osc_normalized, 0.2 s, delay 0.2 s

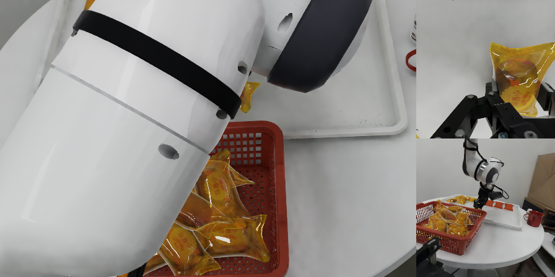R 675 15 30, 4 26 -97, -99 16 0, 48. Camera -97 -209 855, 61 21 -76, 19 -97 -12

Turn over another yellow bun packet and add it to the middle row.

[0.028, -0.006, 0.113, 0.000, 0.000, 0.000, 0.80]
